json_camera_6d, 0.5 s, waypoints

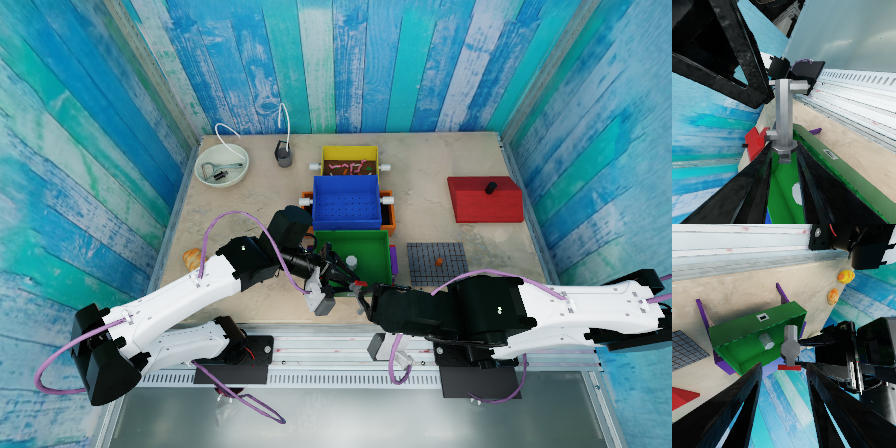R 70 145 604, -51 2 86, -84 -21 -49, 42. L 34 125 652, 88 40 26, -48 76 44, 24. Camera 852, -2 -49 -87
{"right": {"position": [0.070, 0.145, 0.604], "rotation": [-0.176, 0.977, -0.124, -0.845, -0.215, -0.491], "gripper": 0.042}, "left": {"position": [0.034, 0.125, 0.652], "rotation": [0.017, 0.514, -0.858, -0.475, 0.759, 0.445], "gripper": 0.024}}

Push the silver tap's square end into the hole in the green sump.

{"right": {"position": [0.053, 0.147, 0.619], "rotation": [-0.176, 0.976, -0.131, -0.826, -0.218, -0.520], "gripper": 0.042}, "left": {"position": [0.034, 0.125, 0.652], "rotation": [0.019, 0.514, -0.858, -0.475, 0.759, 0.445], "gripper": 0.000}}
